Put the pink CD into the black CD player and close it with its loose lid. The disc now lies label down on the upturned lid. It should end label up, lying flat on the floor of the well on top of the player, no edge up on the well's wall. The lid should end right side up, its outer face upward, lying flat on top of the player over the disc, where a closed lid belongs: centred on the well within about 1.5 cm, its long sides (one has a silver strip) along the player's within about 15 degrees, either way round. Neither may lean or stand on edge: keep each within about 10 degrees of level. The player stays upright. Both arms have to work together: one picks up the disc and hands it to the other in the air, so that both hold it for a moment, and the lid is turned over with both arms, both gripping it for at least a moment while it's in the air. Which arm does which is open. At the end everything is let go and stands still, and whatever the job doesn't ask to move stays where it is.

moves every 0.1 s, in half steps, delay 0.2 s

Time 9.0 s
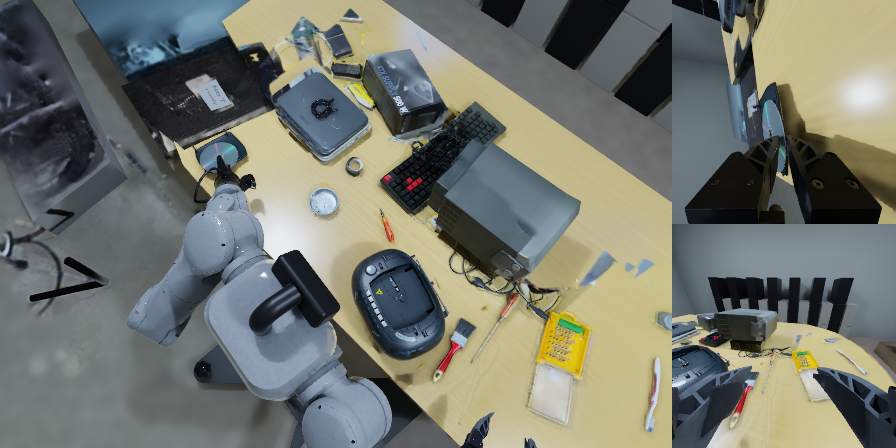C568 R586754239551529581585500447080e480761197 L415811419478559577516580443007e399759296

L497512497496498499511e513510497
hold
L499502494
L500502490
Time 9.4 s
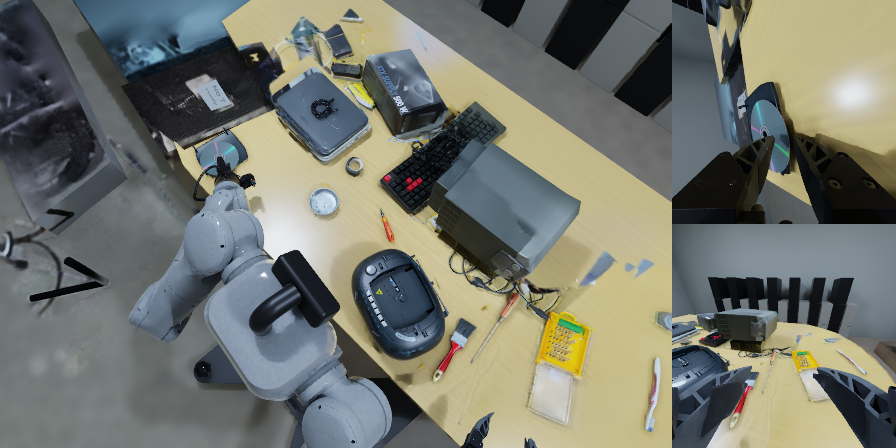C568 R586754239551529581585500447080e480761197 L414814419478564574518577439022e399760298

L501502493
L501504496
L501504496
L500502497
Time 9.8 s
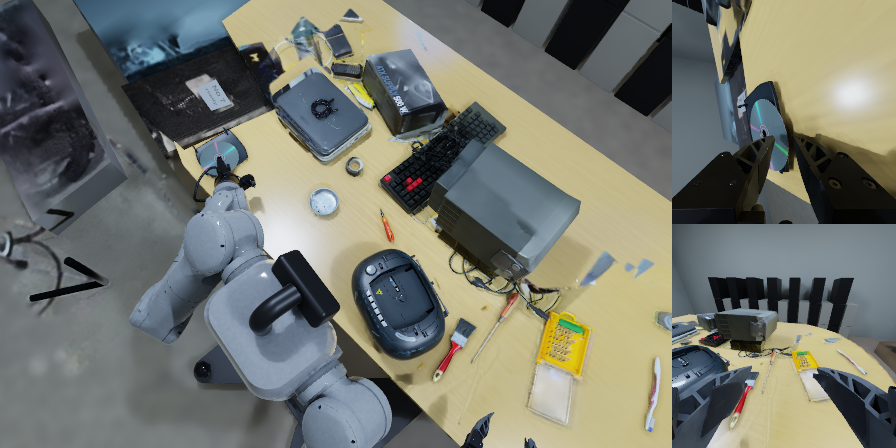C568 R586754239551529581585500447080e480761197 L414814418478564574518577439022e400760297

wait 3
L499502502
L499504507
L498504509
L496504507
L496502505
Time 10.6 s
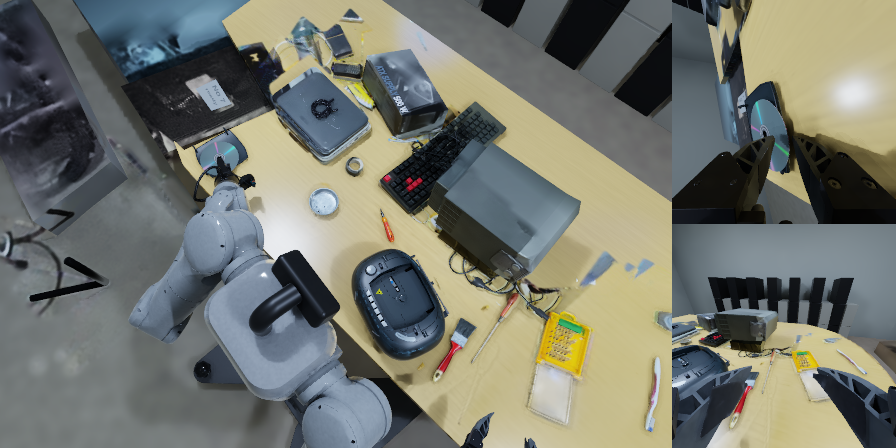C568 R586754239551529581585500447080e480761197 L414814419478564574517577439022e399760298

L497500503
L498496499e511506493
L500494497e510506491
L501490498503500500492
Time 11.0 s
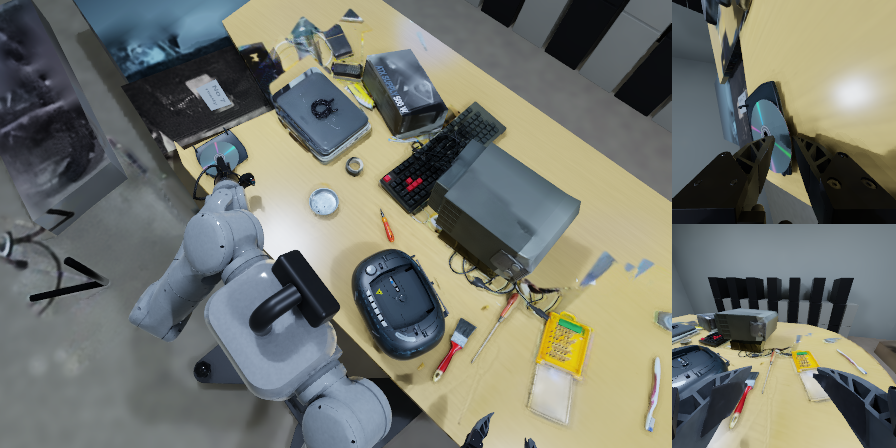C568 R586754239551529581585500447080e480761197 L414814419478564574517577438022e399760298

L501486498506500499492
L501484498509500502481
L501484498510500503485
L503482500513500503495
